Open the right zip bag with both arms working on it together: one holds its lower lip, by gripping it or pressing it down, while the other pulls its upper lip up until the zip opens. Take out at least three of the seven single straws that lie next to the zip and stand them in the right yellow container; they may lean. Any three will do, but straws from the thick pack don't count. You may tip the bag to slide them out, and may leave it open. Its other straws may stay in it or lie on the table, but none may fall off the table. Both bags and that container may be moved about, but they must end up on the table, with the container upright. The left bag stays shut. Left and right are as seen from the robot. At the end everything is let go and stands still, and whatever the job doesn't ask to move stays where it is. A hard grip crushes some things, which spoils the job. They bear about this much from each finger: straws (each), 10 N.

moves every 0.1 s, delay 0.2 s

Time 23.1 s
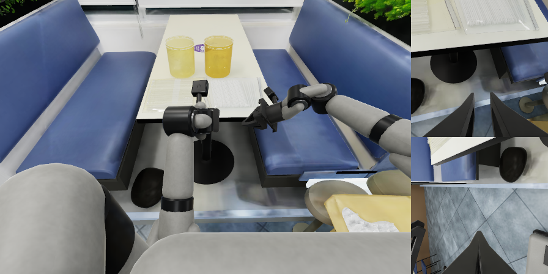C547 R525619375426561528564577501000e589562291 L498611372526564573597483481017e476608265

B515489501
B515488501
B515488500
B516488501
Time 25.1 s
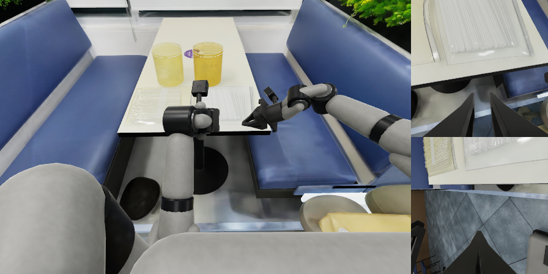C547 R525619375426561528564577501000e589562291 L498611372526564573597483481017e476607265

B516489501
B516489501
B515489501
B515488501
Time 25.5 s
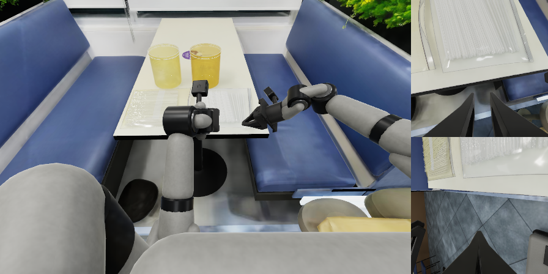C547 R525619375426561528564577501000e589562291 L498611372526564573597483481017e476607265

B515488500
B516488500
B516489501
B516489501
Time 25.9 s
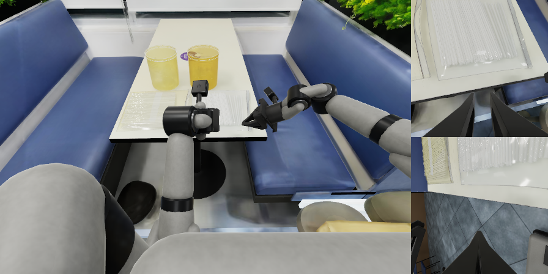C547 R525619375426561528564577501000e589562291 L498611372526564573597483481017e476607265

B516489500
B516489500
B516488501
B516488501
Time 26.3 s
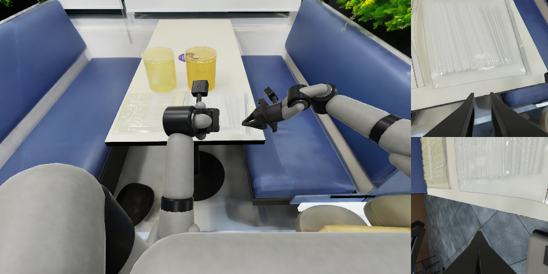C547 R525619375426561528564577501000e589562291 L498611372526564573597483481017e476607265

B516488500
B515488500
B515489500
B515489501
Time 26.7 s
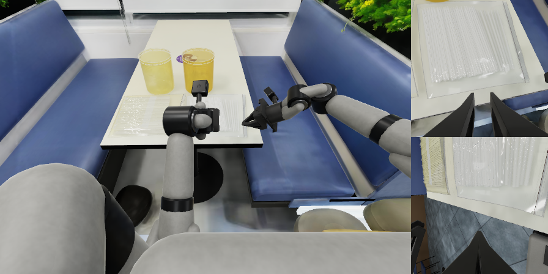C547 R525619375426561528564577501000e589562291 L498611372526564573597483481017e476608265

B516489501
B516489501
B516488501
B516488501
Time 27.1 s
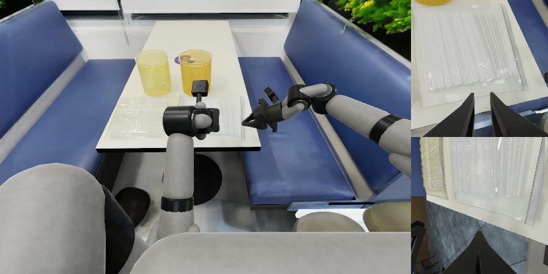C547 R525619375426561528564577501000e589562291 L498611372526564573597483481017e476608265

B516488500
B516489500
B516489501
B515489501
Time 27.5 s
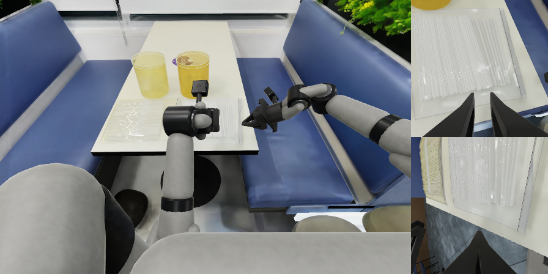C547 R525619375426561528564577501000e589562291 L498611372526564573597483481017e476608265

B515489501
B515488500
B516488500
B516488501
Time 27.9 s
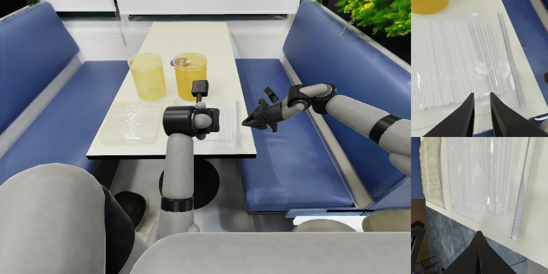C547 R525619375426561528564577501000e589562291 L498611372526564573597483481017e476608265

B516489501
B516489501
B516489500
B516489500
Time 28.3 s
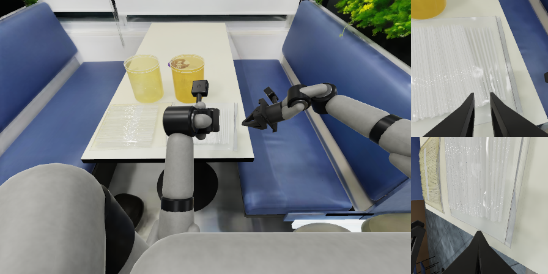C547 R525619375426561528564577501000e589562291 L498611372526564573597483481017e476608265

B516488500
B516488501
B515488501
B515488501
